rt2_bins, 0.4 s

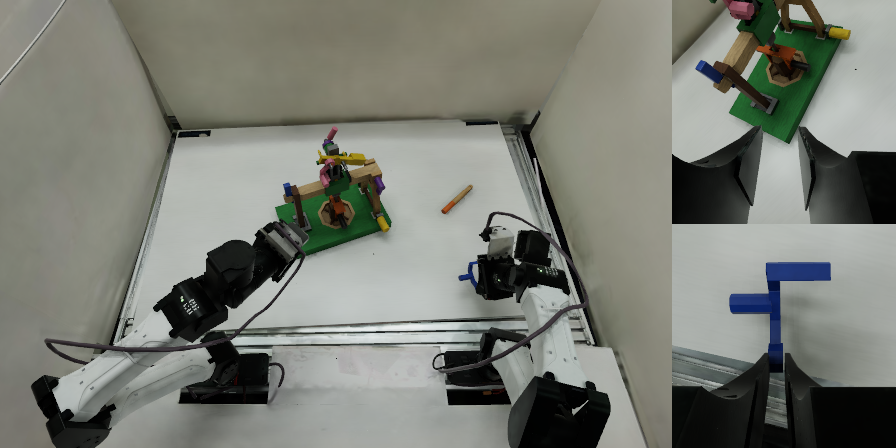R 171 -305 77, 49 20 -85, 20 -97 -11, 11. L 205 136 261, 79 -54 -30, -62 -71 -33, 30. Camera -191 23 964, 53 2 -85, -1 -100 -3

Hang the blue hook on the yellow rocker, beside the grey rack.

0 143 165 147 154 117 176 255 120 114 125 183 128 115 169
